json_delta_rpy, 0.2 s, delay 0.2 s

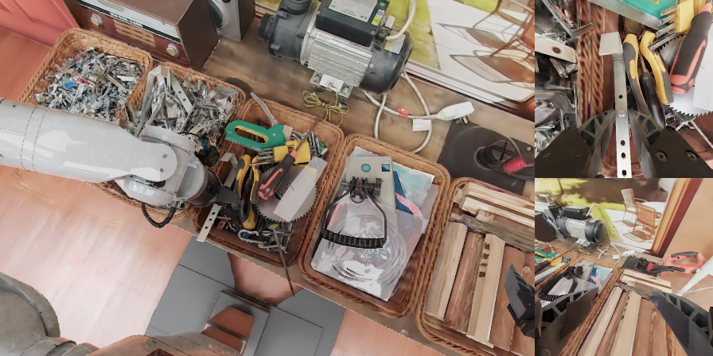R 359 -414 242, 76 29 -58, 36 -93 1, 79. L 299 124 57, 13 -19 -97, 6 -98 20, 19. Camera 185 -38 779, 26 12 -96, 41 -91 0

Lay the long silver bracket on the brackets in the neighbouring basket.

{"left": {"position": {"x": 5.5, "y": 9.5, "z": 25.9}, "rotation": {"roll": 3.5, "pitch": -1.2, "yaw": -1.2}, "grip": 0.00}}
